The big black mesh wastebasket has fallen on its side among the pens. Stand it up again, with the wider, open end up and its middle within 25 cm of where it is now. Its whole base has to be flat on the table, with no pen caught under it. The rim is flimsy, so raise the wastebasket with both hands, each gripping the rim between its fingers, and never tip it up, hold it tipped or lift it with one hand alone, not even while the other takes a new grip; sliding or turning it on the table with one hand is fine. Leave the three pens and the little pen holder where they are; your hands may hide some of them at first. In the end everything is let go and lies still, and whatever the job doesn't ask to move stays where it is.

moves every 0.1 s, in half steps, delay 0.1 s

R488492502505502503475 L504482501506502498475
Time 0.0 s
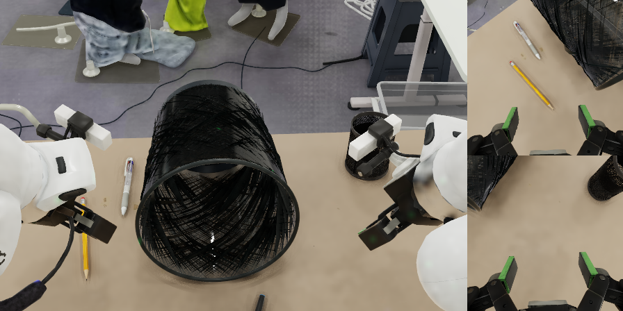C541 R556673410479586547576484563082e611563290 L446671408516586548587510453082e405563280

R476482504509502508475 L511464501513504496475
R458472501514506512477 L521442493518504492477
R450468495515510514486 L527438485520504491487
R458474493514508510494 L522450489516502493500
R458476488512512511500 L527462485515494493500
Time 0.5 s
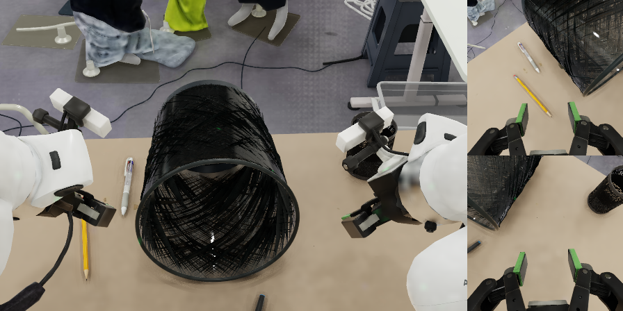C541 R546667409474578557580485558057e607564287 L451658407522577560587512452057e403564272

R453472490511516515500 L534464482514488491500
R451478486510512511500 L532468481511490494500
R456486483508518512500 L527484479507482496500
R459486484507526515500 L529492480507474496500
R463492483505516509500 L530498482506482500500
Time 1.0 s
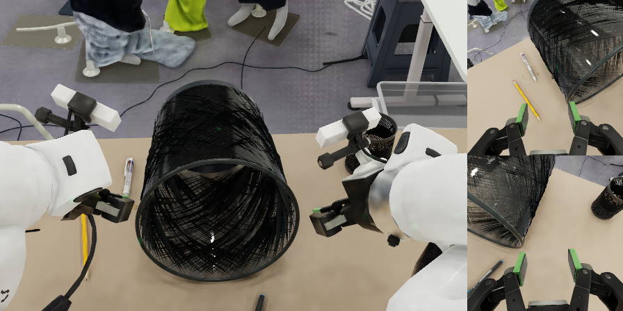C541 R536662407474571566589491545057e598566281 L458652403519571568592510463057e409566263

R470498487502518508500 L520506483503480501500
R477502495501524510500 L517516488499474498500
R474504492502516506500 L522514489502480499500
R482502489501512504500 L515512493503482501500
R491504497500514506500 L507514496500482500500
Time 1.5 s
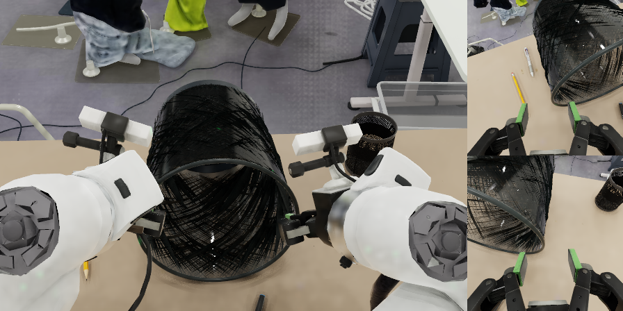C541 R528662403479567571595498530057e585572270 L464655399506569572598510482057e426572254

R489508497501514504500 L513520494498482501500
R487506494501512502500 L513510494498486501500
R492502496501506502500 L504506499498492501500
R496502501501504502500 L504506501500492500500
R499504503501506502500 L504510499500490500500
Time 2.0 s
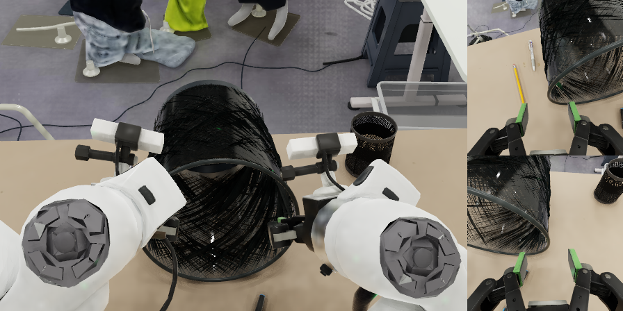C541 R526664402483567573597500522057e580575266 L466658398499570571599510492057e434575252

R494506500499508503500 L505514496501490502500
R493504498501508502500 L506510498501490502500
R496502499 L502506499500494500500
hold
hold
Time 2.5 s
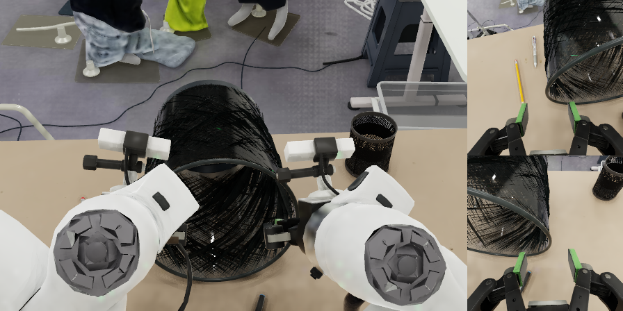C541 R525665402486567573598501518057e577577265 L467661397494571571599511498057e438577251

hold
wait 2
R497510518500502500488 L501512516500500500488
R495520529500502500488 L499522530500500500488
R493526536500502500490 L500528538500502500489
R494518525 L501518529
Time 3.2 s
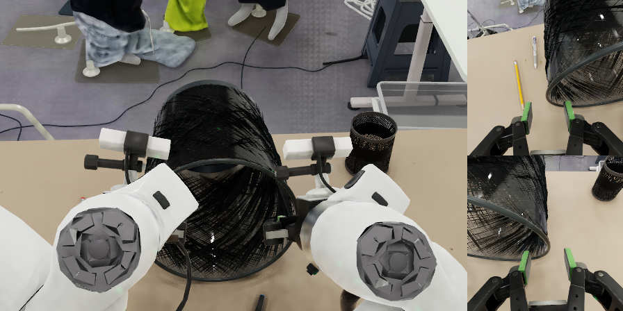C541 R525668406487566574599501516045e574577269 L466664402494571570599511498045e440576255

R494514515498500501484 L504514518500500500484
R493514511498500501484 L502512514500500500484
R494514513500500500486 L503514516500500500486
R496512514500498500495 L501512515
R497510509 L502512514
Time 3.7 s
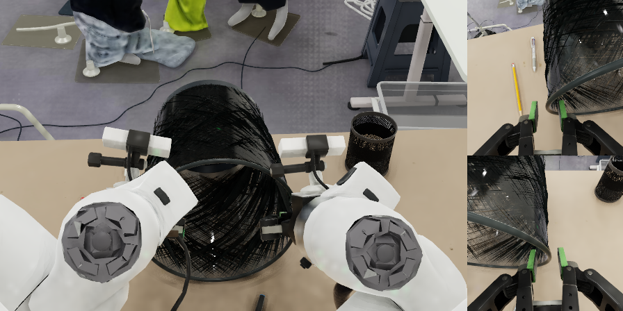C541 R524671410487567573599501516029e570577274 L466667405494571570599511498029e443576262

R497510509 L502510512
R496508508 L503508510
R496506506500500500471 L502506508500500500471
R497504503500500500471 L504504505500500500471
R499502503500500500473 L503504503500500500473
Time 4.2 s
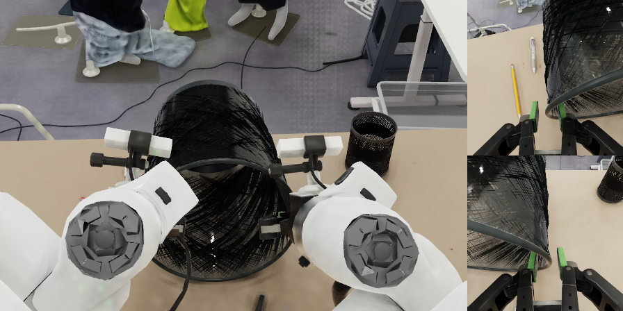C541 R524672412487567573599501517023e569578277 L466669407494571570599511498022e445576265

R500502500500500500482 L501500502500500500483
R497500499500500500490 L503500501500500500492
R497500499500500500494 L503500501502500499492
R497500499500500500494 L503500501502500499492
R497500499500500500494
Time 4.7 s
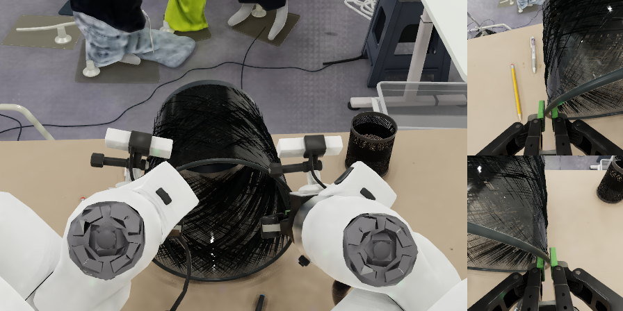C541 R524673412487567573599501516007e569577277 L466669407493571570599511498008e445575265

hold
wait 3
R496482495494500502494 L501480497493502498492
R493466492490500501494 L501464496489502499492
R491436484479500501494 L499434490477502499492
R489420480472500499494 L496418487472502499492
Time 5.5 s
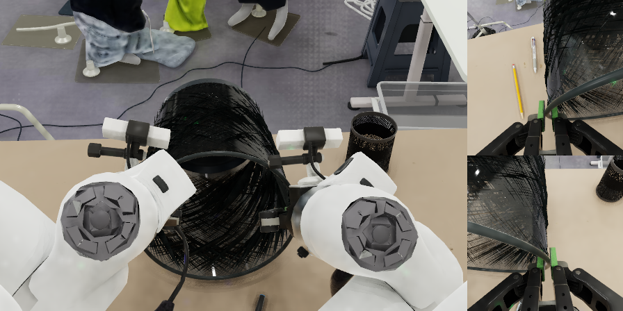C541 R523667411488571569599502515006e575575276 L465663407493575566599511497008e438573264

R486408469464500499494 L493406477463502497492
R484406463460500500494 L489406474459504497492
R483418461458502501494 L489416472457504497492
R482426464460502500494 L489424472459504497492
R481440466460500500494 L487440475460504499492
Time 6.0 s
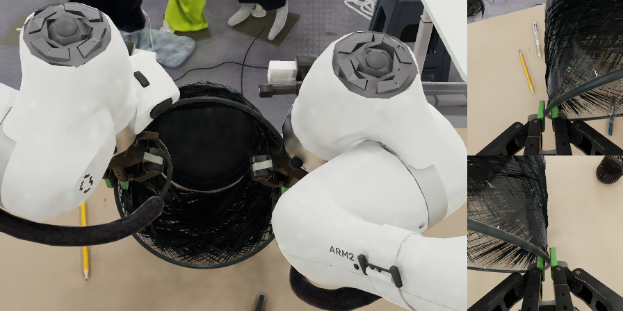C541 R520646402490589545599506512006e589569275 L462642401495591541599509493008e425568264

R481446466460500500494 L487446473460504499492
R479452467458500501494 L487452473459504497492
R477454470460502500494 L486456475459504497492
R478462471460502500494 L486464477459504497492
R479464473462502500494 L485466480460504499492
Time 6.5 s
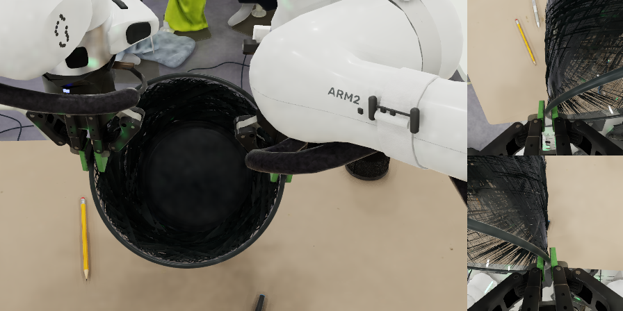C541 R515633392491599508599509507006e594566292 L457629394496600504599504488008e419565279

R477470476460502500494 L486472482460502499492
R478474478460502500494 L484478482460502499492
R479482482460502500494 L487486487459502497492
R480488485462502500494 L487492492461502496492
R482496489462502500494 L487500494461504498492
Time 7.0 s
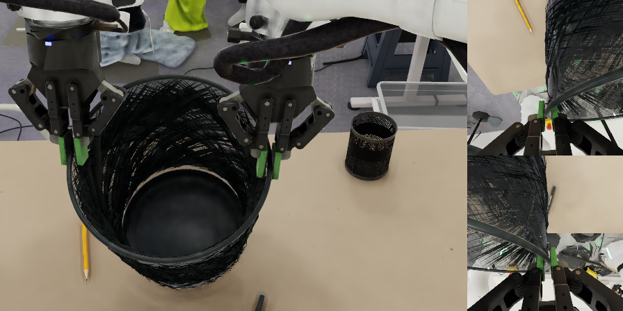C541 R510627387491596474600510501006e599569319 L452625390498595469599498485008e414566301

R483502493460502500494 L489506497460504499492
R485514499460502500494 L490518503460504499492
R487520504465502501494 L492524509464502499492
R489516506477500501494 L496518506477500499492
R494510502487500500494 L500510500487500500492
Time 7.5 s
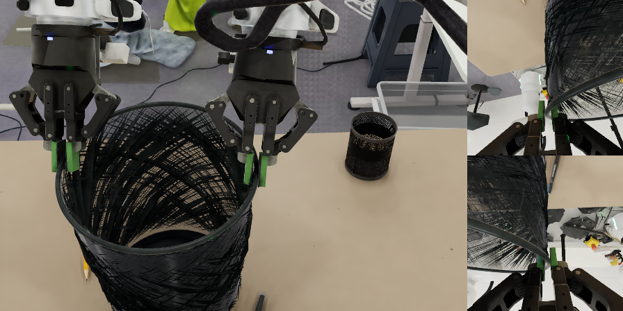C541 R507631386490584447600509496006e600580341 L449631392497581442599493485008e410573322

R496510499494500500494 L499508498491502499492
R496516499492500501494 L500514500491502499492
R495518504492500502494 L501516502491502499492
R494514502492500502494 L500512500493500498492
R496506499 L501504497
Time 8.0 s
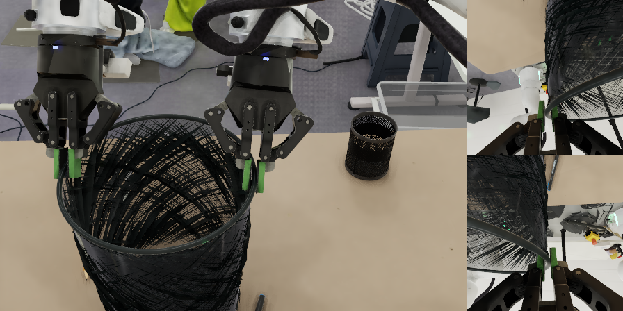C541 R507634387491582443600508496006e599583345 L449634392497578438599492485008e409576328

R497508499 L501506497
R497512499 L503510497
R497510499 L503508497
R497506499 L503504497
L503498497
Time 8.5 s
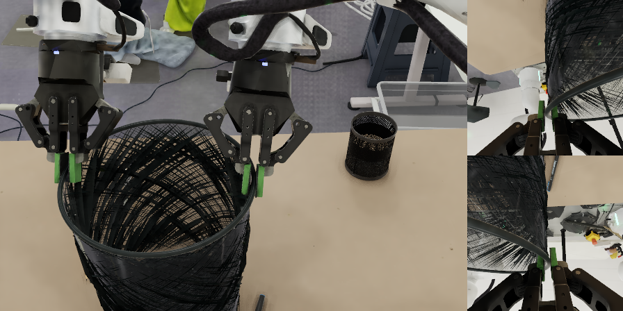C541 R507636387491581442600508496006e599583346 L449636392497578438599492485008e409577328

L503498497
L503498497
hold
hold
hold
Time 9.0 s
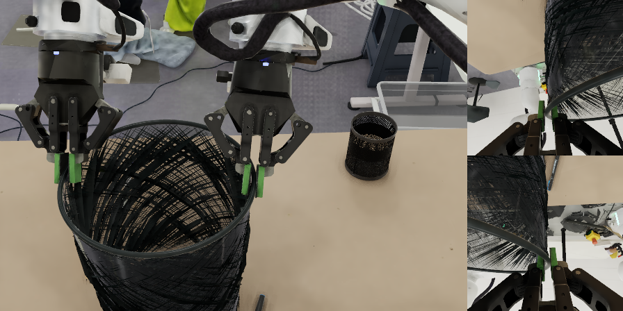C541 R507636387491581442600508496006e599583346 L449635392497578437599491485008e409577328

hold
R498502501500500500540 L502500499498500501540
R498500501500500500540 L502498499498500501540
R498500501500500500540 L502498499498500501540
R504498505499500498540 L492498501498502501540
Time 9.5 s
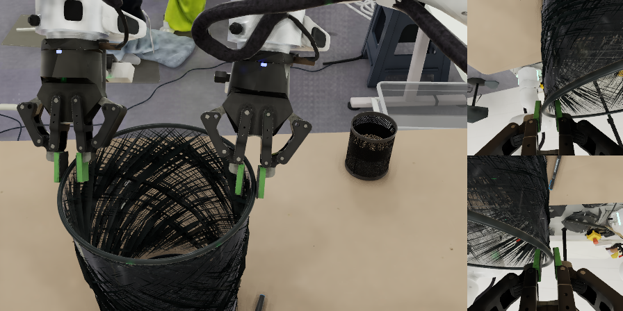C541 R506635386490580441599509495024e598584346 L450635392498577437599491485027e409577329

R506488511499500498534 L492490509500502500530
R507480515500500500526 L497480516500502500521
R508462525500498500518 L499462528501500502512
R509450533501498497510 L501452535
R508446537 L500446540
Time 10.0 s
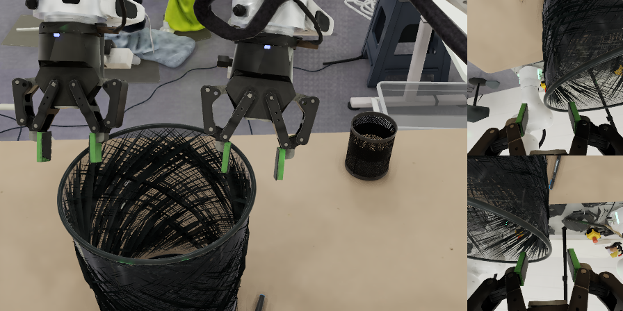C541 R507630390489580441599510495056e597586348 L450630396498578437598491485057e410580333

R507452535 L499448536
R507472521 L499472521
R504490507 L498490507
L497502499
hold
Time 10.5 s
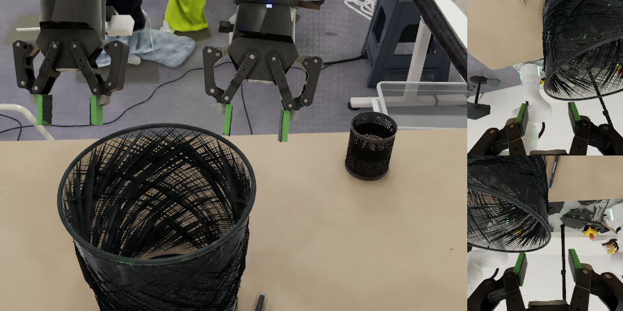C541 R508622395490580441600509496058e589594353 L450622401498577437598491485057e414589343

R505500503
R505500503 L496502501
hold
hold
hold
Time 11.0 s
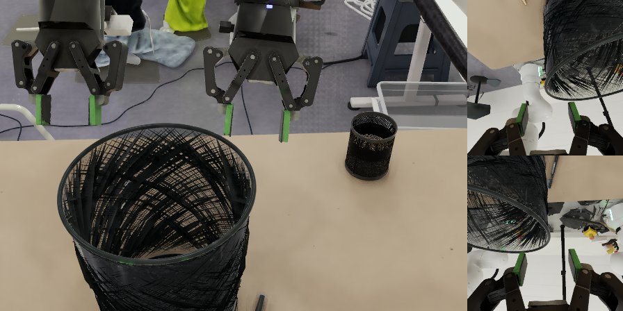C541 R508622395491580441600509496058e589593353 L450622401497578437599491485057e413589343

hold
hold
hold
hold
hold
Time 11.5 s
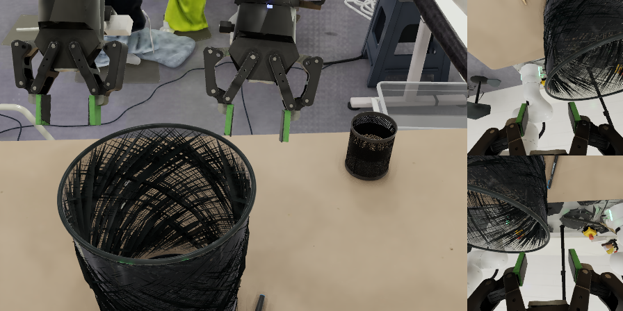C541 R508622395491581442600508496058e589593353 L450622401497578437599491485057e413589343

hold
hold
hold
hold
hold
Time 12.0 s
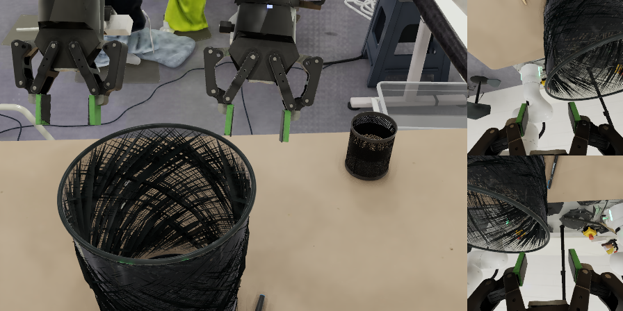C541 R508622395491581442600508496058e589593353 L450622401497578437599491485057e413589343

done
